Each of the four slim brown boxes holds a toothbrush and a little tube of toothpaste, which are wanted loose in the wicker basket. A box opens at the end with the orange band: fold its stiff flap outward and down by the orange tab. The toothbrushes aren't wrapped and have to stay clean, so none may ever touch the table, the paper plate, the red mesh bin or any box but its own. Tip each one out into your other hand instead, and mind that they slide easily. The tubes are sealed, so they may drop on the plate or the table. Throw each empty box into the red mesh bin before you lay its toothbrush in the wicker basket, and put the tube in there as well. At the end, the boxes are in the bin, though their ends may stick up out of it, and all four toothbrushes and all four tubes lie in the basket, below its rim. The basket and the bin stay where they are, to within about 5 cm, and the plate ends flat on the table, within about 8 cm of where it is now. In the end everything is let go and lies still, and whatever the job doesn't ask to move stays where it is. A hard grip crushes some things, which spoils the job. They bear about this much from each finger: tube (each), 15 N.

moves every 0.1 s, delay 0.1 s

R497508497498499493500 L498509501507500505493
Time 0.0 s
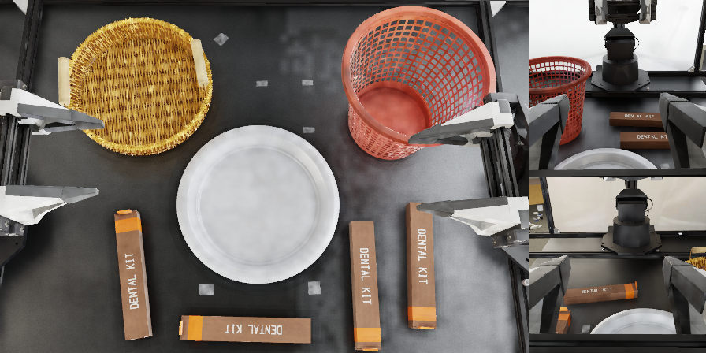C574 R536619283400498497497502600065 L458619286600498502502500400065

R495515493496497486500 L496517501514500510493
R495528493493498476500 L494529503523501516500
R496539494491499470500 L492537506530502521500
R497546496492502466500 L491542507532505525500
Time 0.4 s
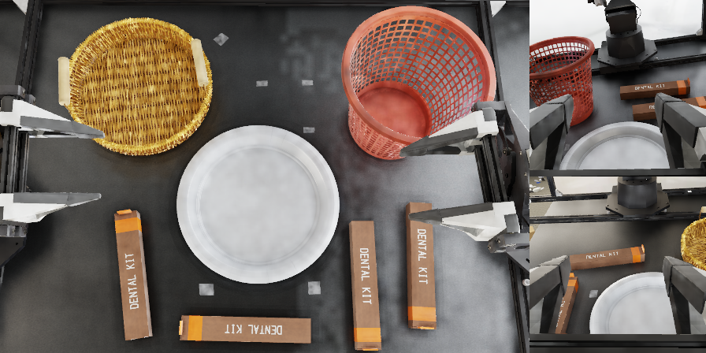C574 R535628282402520495497507600065 L456626286599512501499519402058

R498547497493504464500 L491542506531508527500
R499545498497506463500 L491539505526512528500
R500543498500506463500 L492537505521513528500
R499541499503507464500 L492537505515515529500
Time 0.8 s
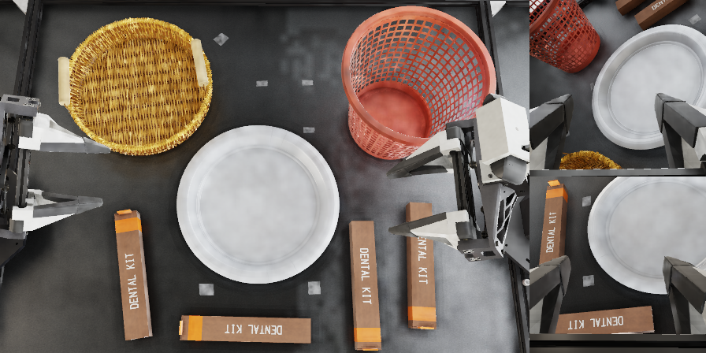C574 R535647281421562498508515599065 L452643288590544502475555420058

R499540499505509464500 L492537502515518530500
R499531499506508471500 L492538503511520531500
R498522499506506479500 L492536503507523532500
R497508499503503490500 L492536503501525531500
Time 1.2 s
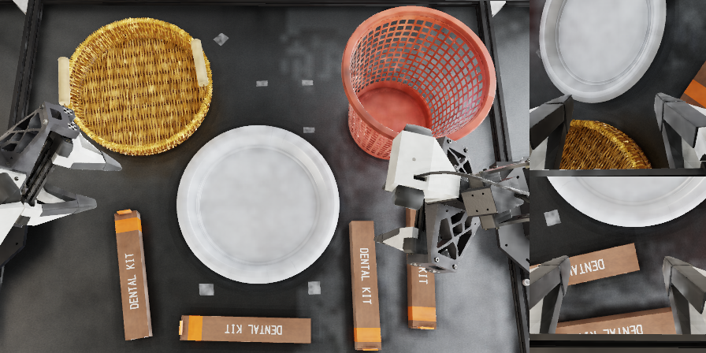C574 R536662281454589508522502597065 L448658289566575494436551443058

R497500499501501497500 L492535503496525530500
R496494499 L492534502488525528500
R496494499 L492533501483526526500
R496494499 L494525501482520520500
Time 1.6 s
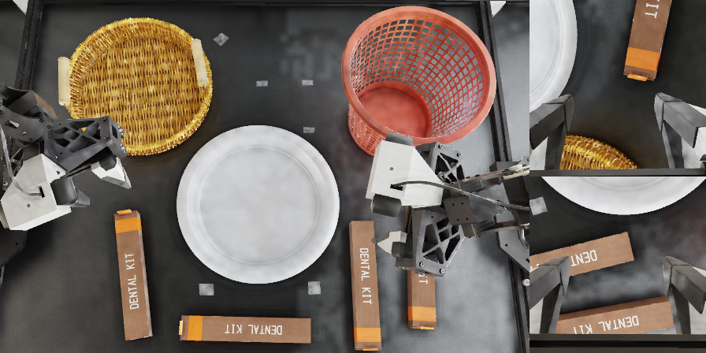C574 R536665281461591511524499597065 L444672289528592473407519469058

R496494498 L496518501483514514500
R497495499 L499507500490507506500
R498496499 L501500500495502502500
R499497499 L502496500
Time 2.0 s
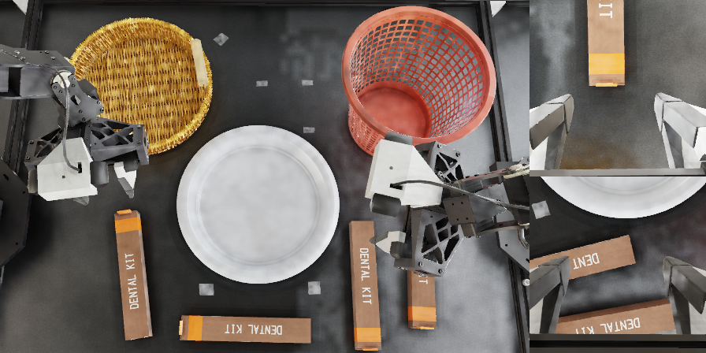C574 R536664281460591511524499597065 L442679290506590456401499483058

L503495500
L503496500
L502495499
L501496500
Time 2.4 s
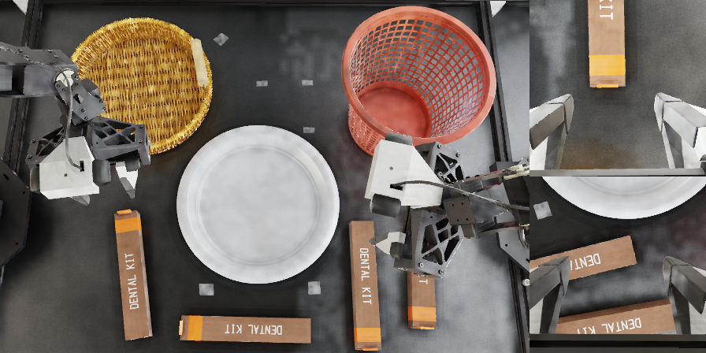C574 R535663281460591511524499597065 L442679290506589455401498484058

L501497500
L501498501
hold
hold
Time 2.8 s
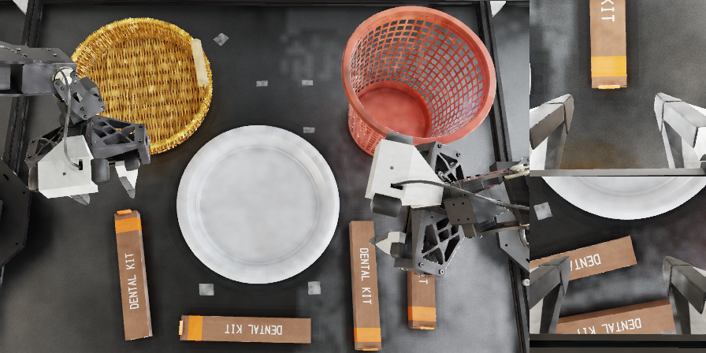C574 R535663281460591511524499597065 L442678290506589455401499484058

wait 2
L502510496
L503520493
L503531487
L502538482
L500540480
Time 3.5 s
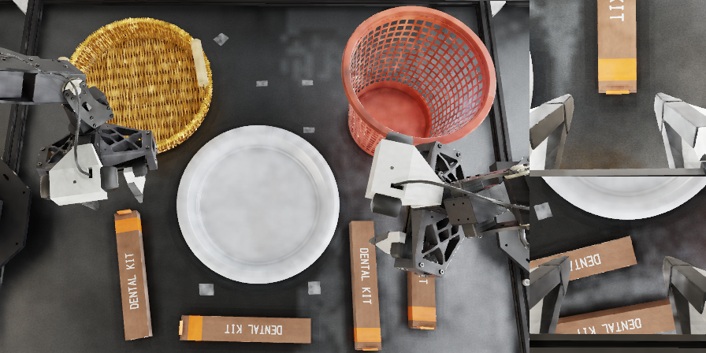C574 R535663281460591511524499597065 L445684288508589455401500483058

L500540478
L498533482
L497524486
L495514491
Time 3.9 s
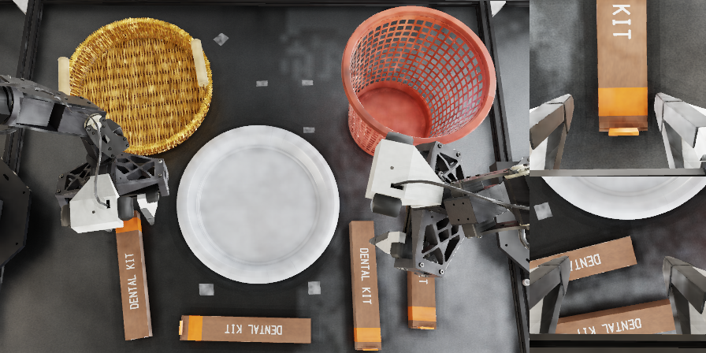C574 R535663281460591511524499597065 L446695283508589455401500483058

L494508494
L493504495
L494503496
L494503496
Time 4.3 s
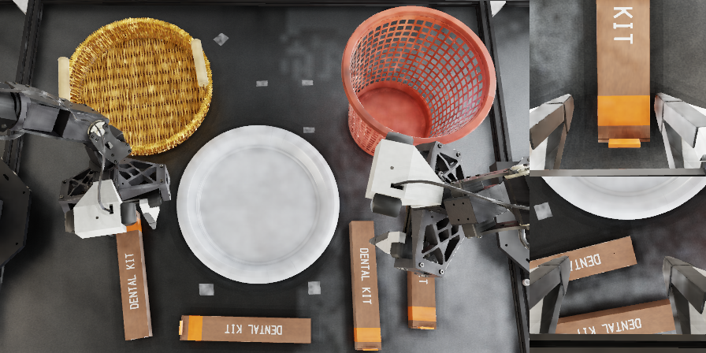C574 R535663281460591511524499597065 L446698282508589455402500483058

L495502497
L497502498
hold
hold
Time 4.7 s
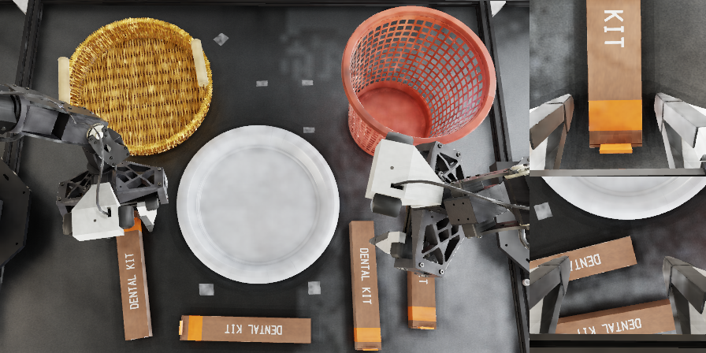C574 R535663281460591511524499597065 L445699281507589455401499483058

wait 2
L499500500500499500460
L500500500500499500460
L500499500500500500460
L501499500500500499466
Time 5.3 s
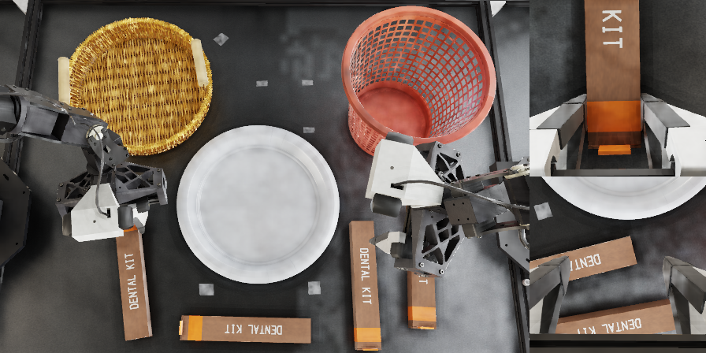C574 R535663281460591511524499597065 L445699281507589455401499483035

L501499500500500499466
L501499501500499500466
L502485501
L503471501500498499490
L520456503504492498490
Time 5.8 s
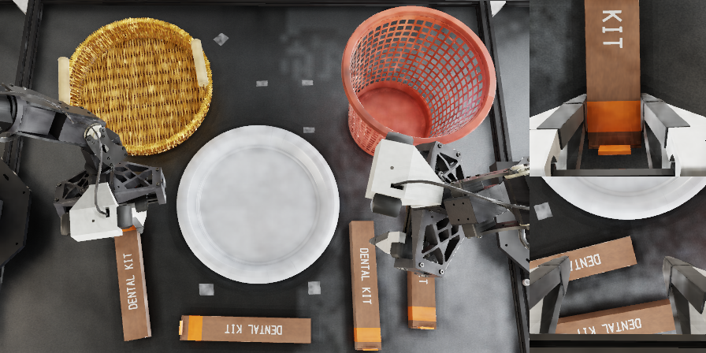C574 R535663281460591511524499597065 L444696280507589454402498482035

L535449506508485497490
L550452507509479495490
L557459509508474494490
L562467510506470494490
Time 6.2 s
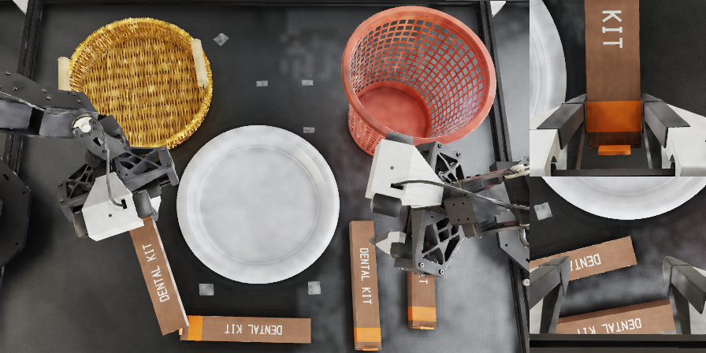C574 R535663281460591511524499597065 L456681282517592464408501461034

L565471510504468494490
L567480510501468496490
L567488510498468496490
L568494511497467497490
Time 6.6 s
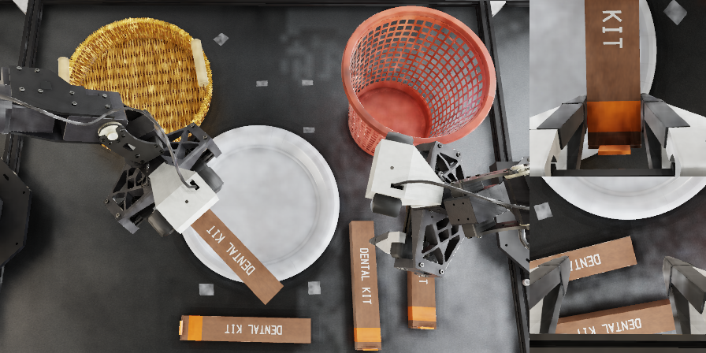C574 R535663281460591511524499597065 L476674285531592477432505427034

L569497511496467496490
L569485507496472495490
L568472504496475495490
L550465502498486495490
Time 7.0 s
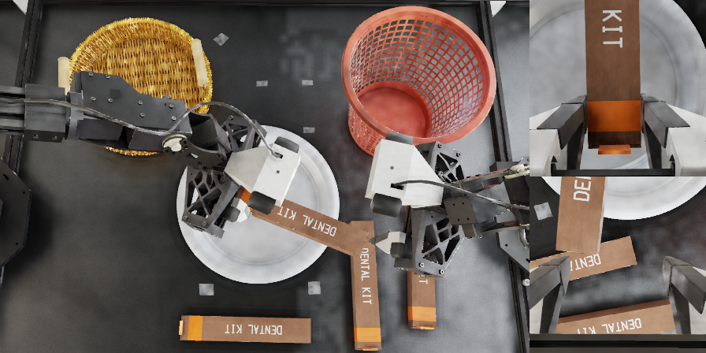C574 R535663281460591511524499597065 L498673288539591486467499406034

L532465500500495496490
L518474500501499496490
L512483501501499496490
L509488501501499496490
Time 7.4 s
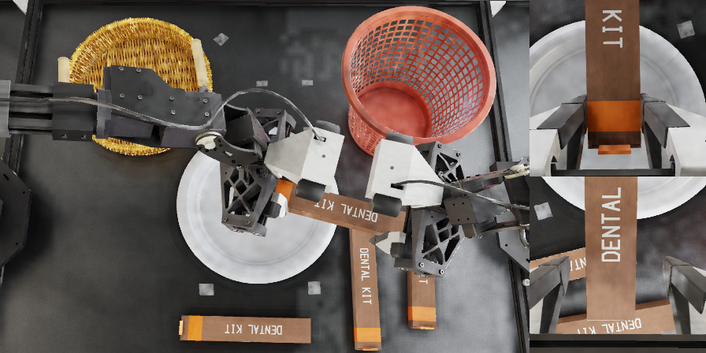C574 R535663281460591511524499597065 L507666287541590488475498403034

L508489502501499496490
L507489501500500497490
L507489502500500496490
L506491501500500497490
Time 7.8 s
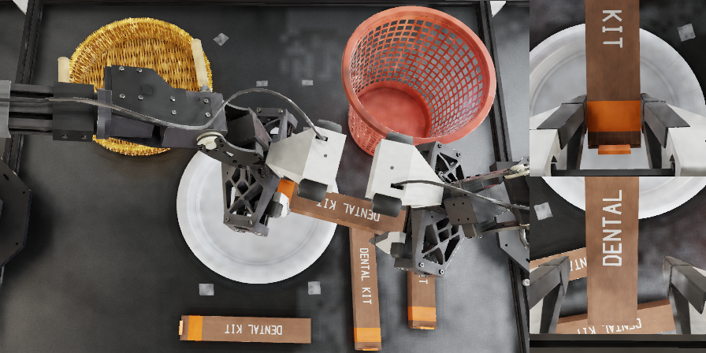C574 R535663281460591511524499597065 L508666287541590488475499403034

L504494501
L503494501
L501497501
L500498501
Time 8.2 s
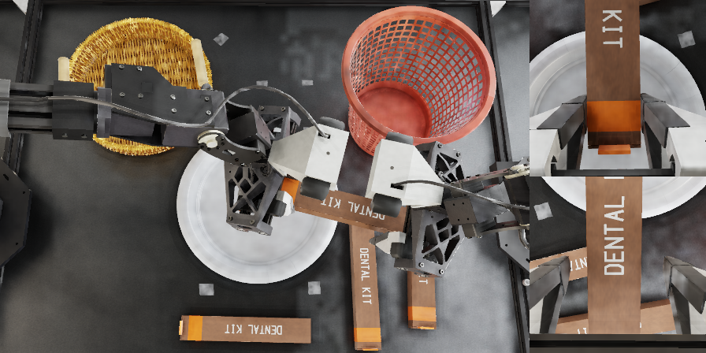C574 R535663281460591511524499597065 L509664287543589488475499403034

hold
hold
hold
hold
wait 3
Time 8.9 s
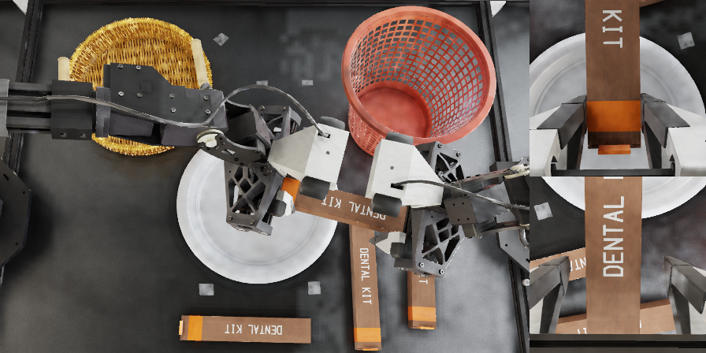C574 R535663281460591511524499597065 L509664287544589488475499403034

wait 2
R500499499500500500460
R500497498500500500460
R500498499500500500460
R499498499500500500466
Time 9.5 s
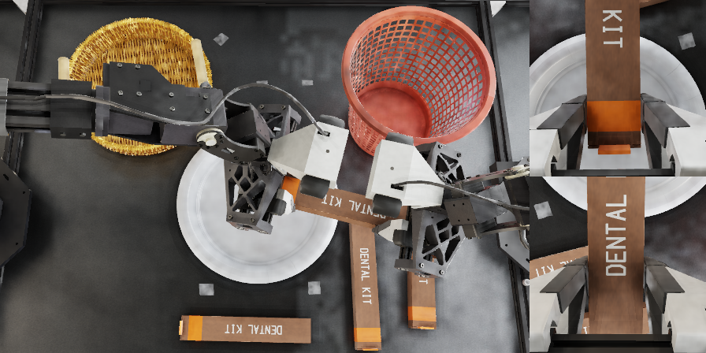C574 R536663281460591511524499597035 L509663288544589488475499403034

R499498499500500500466 L500502499
R499498499500500500466 L500502499
R499498499 L500502499
hold
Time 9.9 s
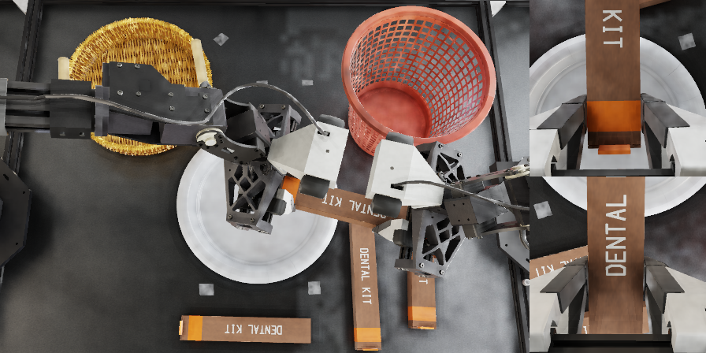C574 R536663281460591511524499597035 L509663288544589488475499403034

R499499499
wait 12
L500501500500500500514
L500501500500500500514
L500500500500500500512
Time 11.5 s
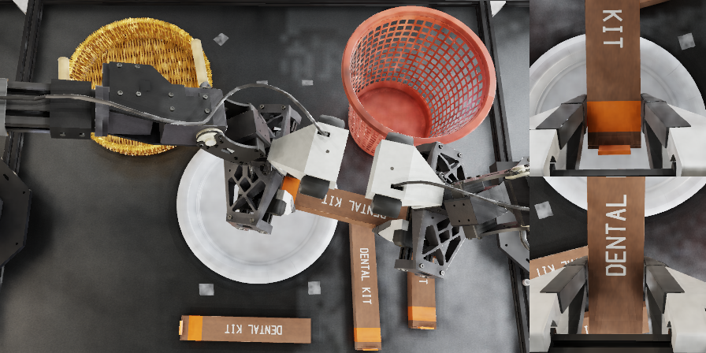C574 R535662280460591511524499597035 L509664288544589488475499403040

R502502501
R502501501 L501498501
R502502501 L501498500
R502502501
R501502501 L497493500
R501502501 L495488501
R501501501 L490477503
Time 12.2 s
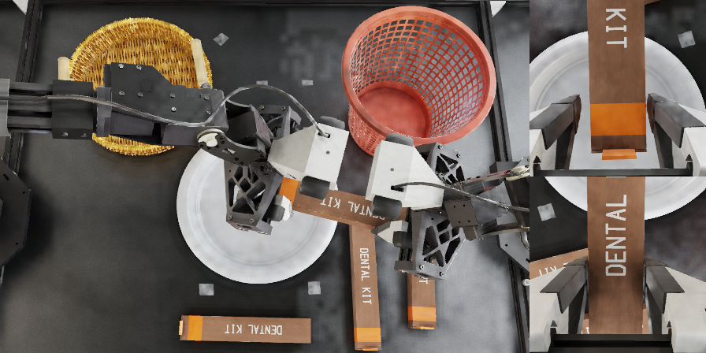C574 R535662280459591511524499597035 L509664288543589488475499403047

R501501501 L486469504
R501504501501501501490 L480469507
R501506502501501503490 L476473508
R501510501502500506490 L478481508
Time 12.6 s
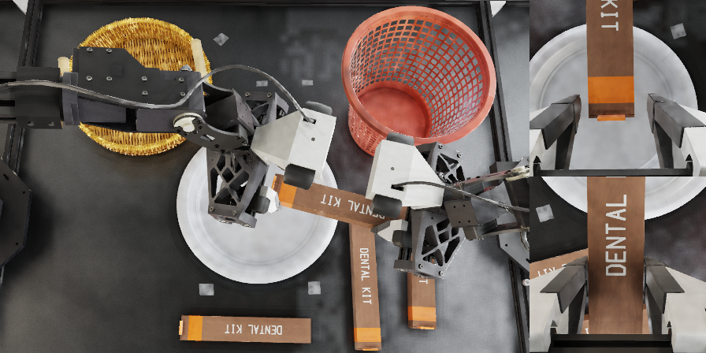C574 R535662281459590512525499597035 L504655288543589488475499403047

R501512500502499508490 L481487507
R501511499502498508490 L489493504
R501509499502498506490 L494497501
R501506499502498503490 L498499500
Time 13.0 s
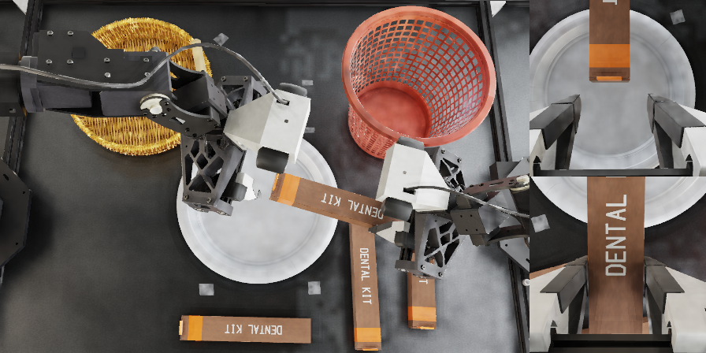C574 R535666281451586513526499597035 L498651290544589488475499403047

R501503499 L498499500
R501501498
R501501498
R501501498
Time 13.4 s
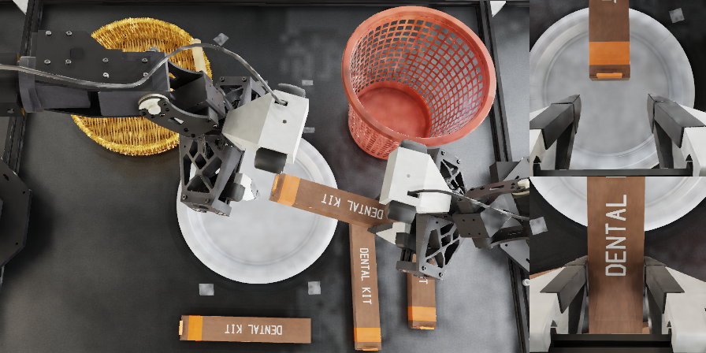C574 R535667282449585514525499597035 L498651290544589488475499403047

R501501498
R502501499
hold
hold
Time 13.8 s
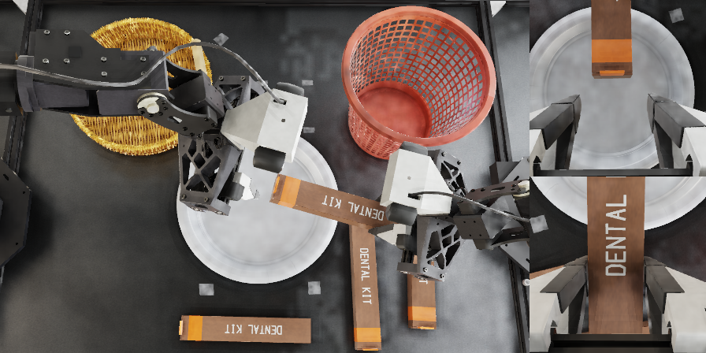C574 R535667281450585514524498597035 L498651290544589488475499403047

hold
hold
L508504499500500500460
L514508498500500500460
L514506498500500500467
